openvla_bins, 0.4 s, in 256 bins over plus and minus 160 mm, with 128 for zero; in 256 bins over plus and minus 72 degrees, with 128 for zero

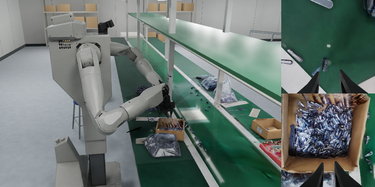R 193 153 1690, 23 83 51, 97 -18 -14, 16. L 163 151 2049, 1 94 35, 55 -29 78, 30. Camera 875, 0 -94 -34

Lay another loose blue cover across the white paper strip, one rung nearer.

128 128 128 128 128 128 44 129 128 127 128 128 128 86
